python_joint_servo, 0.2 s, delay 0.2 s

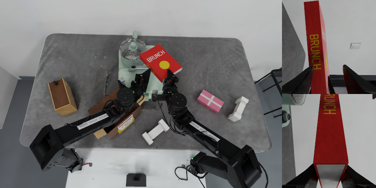R joints 35 76 40 35 28 -91, 394 -136 270, 99 8 -8, 8 5 100, 26. L joints -49 93 58 34 -17 -88, 378 -42 288, 86 -51 -4, 2 -3 100, 40. Camera 4 11 941, 39 -3 -92, 2 -100 4
right.servo_j([0.604, 1.328, 0.694, 0.610, 0.496, -1.582])
right.gripper.move(0.026)
left.servo_j([-0.858, 1.617, 1.009, 0.593, -0.293, -1.540])
left.gripper.move(0.040)

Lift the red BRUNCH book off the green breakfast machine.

right.servo_j([0.604, 1.317, 0.706, 0.652, 0.495, -1.576])
right.gripper.move(0.000)
left.servo_j([-0.859, 1.613, 1.008, 0.604, -0.303, -1.545])
